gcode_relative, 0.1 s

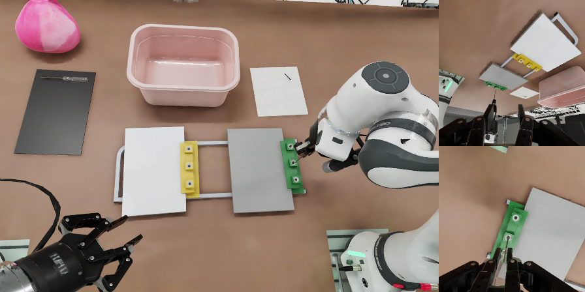R 279 -332 142, 1 -1 -100, -36 93 -1, 10. L 65 97 318, 46 -58 -67, 78 62 0, 38. Camera 10 -9 859, 37 -11 -92, -4 -99 10

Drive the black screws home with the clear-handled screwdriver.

T1 G91 G1 X0.3 Y-0.1 Z-0.4 A0.0 B0.0 C0.0 S0.0
T2 G91 G1 X0.0 Y0.0 Z0.0 A0.0 B0.0 C0.0 S38.2
